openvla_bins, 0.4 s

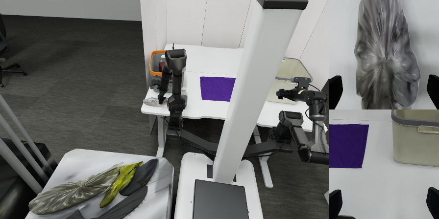R 675 -87 1070, 7 -15 99, 100 5 -6, 100. L -22 -82 1369, -17 74 65, 13 -64 76, 99. Camera 1077, 0 -76 -65

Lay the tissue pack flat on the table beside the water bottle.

128 128 128 128 128 128 255 127 109 87 128 128 128 254
